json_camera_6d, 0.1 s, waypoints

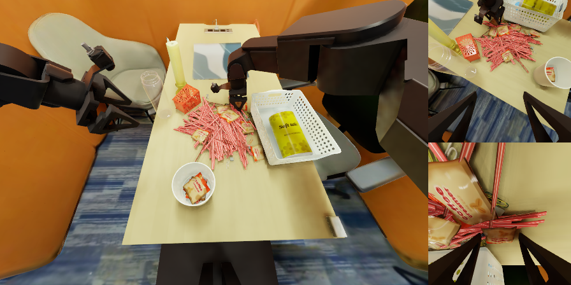R 109 -174 599, 20 54 82, 9 -84 53, 65. L -211 -76 340, 53 15 84, 49 75 -44, 82. Base. Camera 444, 1 -51 -86
{"right": {"position": [0.109, -0.174, 0.599], "rotation": [-0.974, 0.031, 0.223, 0.094, -0.843, 0.530], "gripper": 0.065}, "left": {"position": [-0.211, -0.076, 0.340], "rotation": [0.693, -0.644, -0.325, 0.490, 0.751, -0.442], "gripper": 0.082}, "base": [0.000, 0.000, 0.000]}

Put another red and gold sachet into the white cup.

{"right": {"position": [0.110, -0.171, 0.601], "rotation": [-0.975, 0.040, 0.219, 0.086, -0.841, 0.535], "gripper": 0.066}, "left": {"position": [-0.210, -0.076, 0.340], "rotation": [0.693, -0.643, -0.325, 0.490, 0.751, -0.442], "gripper": 0.082}, "base": [0.000, 0.000, 0.000]}
